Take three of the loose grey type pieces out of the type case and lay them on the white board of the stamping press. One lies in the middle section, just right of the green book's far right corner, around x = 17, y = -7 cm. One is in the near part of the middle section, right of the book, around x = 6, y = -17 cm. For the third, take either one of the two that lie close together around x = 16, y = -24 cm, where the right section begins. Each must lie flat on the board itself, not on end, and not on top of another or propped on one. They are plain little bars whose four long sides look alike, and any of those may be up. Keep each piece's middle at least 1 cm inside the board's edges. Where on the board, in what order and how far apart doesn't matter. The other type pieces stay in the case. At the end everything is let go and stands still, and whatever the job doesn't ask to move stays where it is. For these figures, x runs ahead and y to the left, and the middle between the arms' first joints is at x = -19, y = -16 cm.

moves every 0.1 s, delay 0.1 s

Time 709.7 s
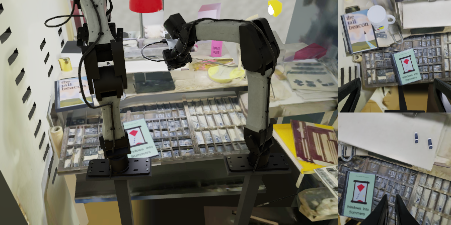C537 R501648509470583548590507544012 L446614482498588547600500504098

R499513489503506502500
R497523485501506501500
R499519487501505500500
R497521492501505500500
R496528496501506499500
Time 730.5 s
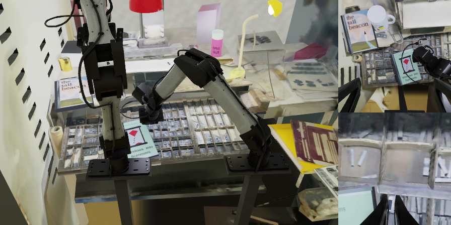C537 R477716509481586548597509522012 L446614482498588547600500504098

R514538482490499494500
R515538482490499495500
R514538482490499495500
R514538481490499495500
R514538482490499495500
R515538482489499495500
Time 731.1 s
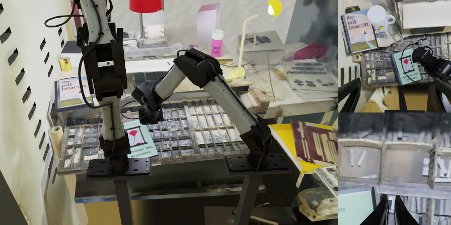C537 R477716509482585549597508522012 L446614482498588547600500504098

R515538482489499495500
R514538482489499495500
R513530487493500495500
R512523492496500495500
R513523492495500495488
R512524491495500495488
R511524490494500496500
R510524490494500496500
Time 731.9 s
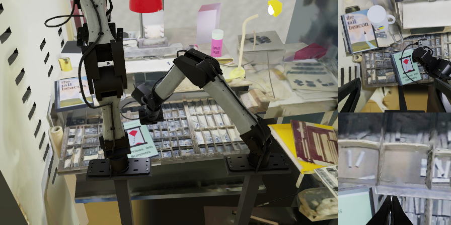C537 R478716509484585550597506521004 L446614482498588547600500504098

R510524489494499496500
R510524489494499496496
R510524489493499496496
R510524490493500496496
R510524490493500496497
R510524490494500497496
R509523490494499497497
R510524489493499496496
R510524489493499496496
R503502497498499499496
R496481504502499502497
R497478503
R499475502
R501460498
R501444496501501503496
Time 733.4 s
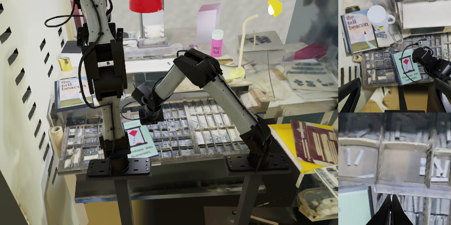C537 R479716508485586549597504522004 L446614482498588547600500504098

R503429495501498504496
R505422495500495506497
R513419497500493506497
R519420499499491505497
R525420505499491504496
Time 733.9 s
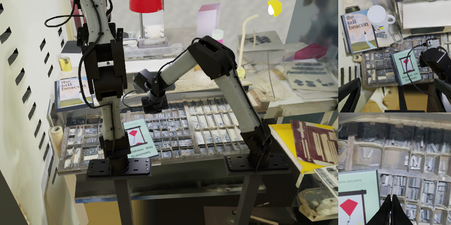C537 R485692503483587546596504528004 L446614482498588547600500504098

R528420510499490504496
R528419512500490505496
R526417514501489506496
R523412518502488508496
R510429515504490509496
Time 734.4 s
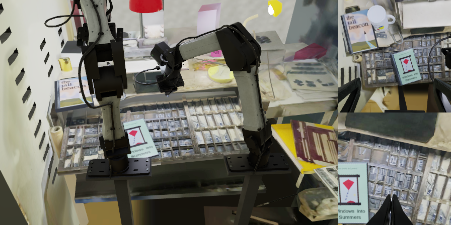C537 R499671505483590539593502536004 L446614482498588547600500504098

R511429515504490508496
R516437518501490505496
R520434527501489506496
R512441539505491508496
R502456540505492507496
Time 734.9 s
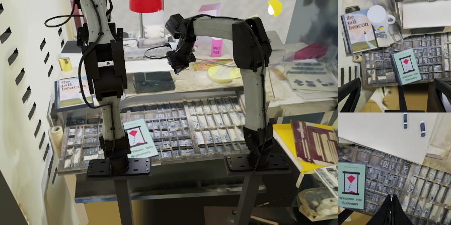C537 R508649514478590538590504543004 L446614482498588547600500504098

R496474533503493505496
R492490532500495503496
R490494534500497503496
R490502532499498503496
R493508525498499503496
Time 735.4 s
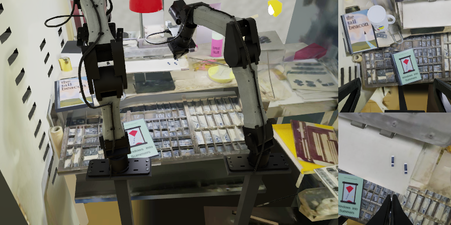C537 R506645529475589538587504548004 L446614482498588547600500504098

R496505517499499503496
R498503510499499503496
R499500506500499504496
R499499505500500504496
R501502504500500504496
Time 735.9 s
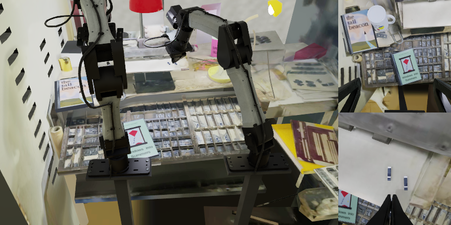C537 R505651534475590536587504549004 L446614482498588547600500504098

R502506501498500503496
R503507500497500502496
R502501501498500503496
R500503500499501502496
R499504499
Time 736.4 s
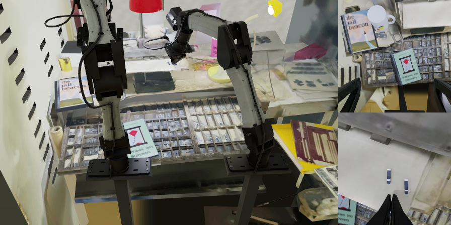C537 R504654534475590536587504549004 L446614482498588547600500504098

R499504498499502501496
hold
R500497500
R500497500
R500497500
R500497500
R500497500
